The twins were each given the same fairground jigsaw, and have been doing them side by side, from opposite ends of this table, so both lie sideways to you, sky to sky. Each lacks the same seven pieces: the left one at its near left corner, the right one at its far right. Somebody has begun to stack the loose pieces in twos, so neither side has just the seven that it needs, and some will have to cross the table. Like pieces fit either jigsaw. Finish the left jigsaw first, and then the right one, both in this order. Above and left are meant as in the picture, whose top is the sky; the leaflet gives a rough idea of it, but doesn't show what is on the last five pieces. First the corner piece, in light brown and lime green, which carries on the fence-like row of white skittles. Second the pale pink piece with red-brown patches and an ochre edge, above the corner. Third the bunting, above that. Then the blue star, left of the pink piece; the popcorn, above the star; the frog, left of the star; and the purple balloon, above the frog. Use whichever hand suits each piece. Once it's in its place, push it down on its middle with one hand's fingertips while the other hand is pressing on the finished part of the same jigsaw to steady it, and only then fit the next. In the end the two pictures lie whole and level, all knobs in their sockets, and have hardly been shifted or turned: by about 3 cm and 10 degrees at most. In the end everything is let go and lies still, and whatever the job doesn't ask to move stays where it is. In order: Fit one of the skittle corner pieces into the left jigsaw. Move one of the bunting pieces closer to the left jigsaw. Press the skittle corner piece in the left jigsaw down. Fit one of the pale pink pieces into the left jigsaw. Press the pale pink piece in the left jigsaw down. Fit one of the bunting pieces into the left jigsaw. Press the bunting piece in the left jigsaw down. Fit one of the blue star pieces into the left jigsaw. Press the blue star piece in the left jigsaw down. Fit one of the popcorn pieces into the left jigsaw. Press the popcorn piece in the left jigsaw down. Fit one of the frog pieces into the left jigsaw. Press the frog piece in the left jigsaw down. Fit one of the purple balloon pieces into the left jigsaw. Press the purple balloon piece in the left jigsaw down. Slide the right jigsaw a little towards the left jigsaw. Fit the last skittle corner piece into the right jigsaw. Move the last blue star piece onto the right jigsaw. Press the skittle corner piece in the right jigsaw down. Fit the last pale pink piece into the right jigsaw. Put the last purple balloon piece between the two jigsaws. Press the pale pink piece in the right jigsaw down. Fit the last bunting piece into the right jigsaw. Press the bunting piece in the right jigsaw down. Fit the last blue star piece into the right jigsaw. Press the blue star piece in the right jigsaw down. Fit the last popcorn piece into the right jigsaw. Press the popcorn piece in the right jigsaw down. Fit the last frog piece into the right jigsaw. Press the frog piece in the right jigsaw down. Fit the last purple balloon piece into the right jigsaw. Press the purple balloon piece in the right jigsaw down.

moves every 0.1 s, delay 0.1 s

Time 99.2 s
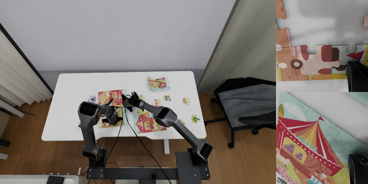C560 R464787385463587532548547426000 L450788345498600499600502509000

R506520494497501497500 L497510494
R505518495498501498500 L497510494
R504517494 L497510495
R503515495498501499500 L497510495
R502513496499500499500 L497510494
R501511497500500500500 L497510494
R501511497 L497510494
R501511497 L497510494
R501510498 L497510494
R501510497 L497510494
R501510498 L497510494
R501510498 L497510494
R500510498 L497510495
R500510498 L497510495
R501510498 L497510494
R501511497 L497510494
R501511497 L497510494
R501511497 L497510494
R501511497 L497510494
R500510498 L497510495
R500510498 L499502501500499500500
R501510498 L500494506503499499500
R501511497 L500488504
R501512497 L499482503
